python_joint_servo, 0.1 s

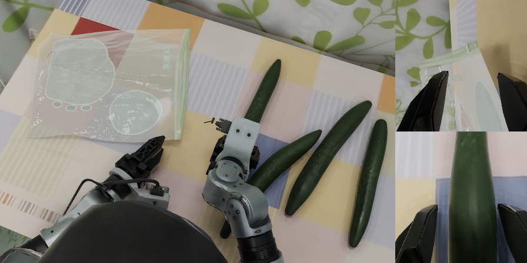R joints -41 1 25 3 49 48 -56, 335 -13 27, 72 0 -69, 0 -100 0, 52. L joints 10 38 -22 -24 64 14 -2, 261 132 47, 92 -25 -30, -30 7 -95, 42. Camera 101 -15 690, 32 13 -94, 38 -92 0
right.servo_j([-0.715, 0.017, 0.440, 0.053, 0.854, 0.838, -0.970])
right.gripper.move(0.052)
left.servo_j([0.173, 0.657, -0.387, -0.417, 1.117, 0.238, -0.032])
left.gripper.move(0.042)

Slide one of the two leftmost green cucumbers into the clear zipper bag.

right.servo_j([-0.728, 0.012, 0.444, 0.130, 0.826, 0.789, -0.919])
right.gripper.move(0.011)
left.servo_j([0.096, 0.611, -0.426, -0.221, 1.129, 0.178, 0.142])
